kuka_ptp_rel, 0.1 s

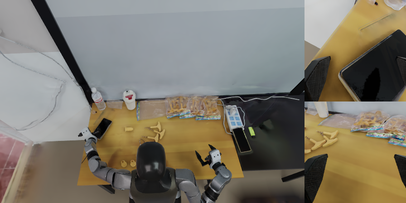R joints 22 -20 -67 -36 30 41 73, 170 -277 181, 89 38 -26, 39 -92 -2, 82. L joints -36 57 -15 56 -71 20 -12, 369 408 37, 81 18 -56, 39 -88 29, 81. Camera -163 -10 1152, 57 1 -82, -2 -100 -2

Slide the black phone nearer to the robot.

L: PTP_REL {A1 0.44, A2 -0.38, A3 0.25, A4 -1.34, A5 -0.35, A6 0.02, A7 1.32}
L: GRIP(82.2)
